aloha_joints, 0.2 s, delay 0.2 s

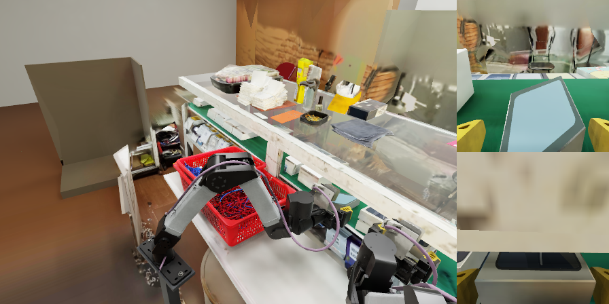R joints 32 82 25 59 48 -2, 364 -224 90, 97 -26 2, -26 -96 2, 82. L joints -43 127 64 65 -29 1, 466 -12 27, 97 -24 3, -24 -97 0, 78. Camera -244 -212 579, 62 61 -49, 70 -72 0
[-0.747, 2.212, 1.114, 1.129, -0.510, 0.017, 0.83, 0.566, 1.438, 0.435, 1.029, 0.832, -0.042, 0.86]

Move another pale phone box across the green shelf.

[-0.747, 2.234, 1.133, 1.138, -0.492, 0.024, 0.69, 0.562, 1.442, 0.439, 1.032, 0.827, -0.041, 0.42]
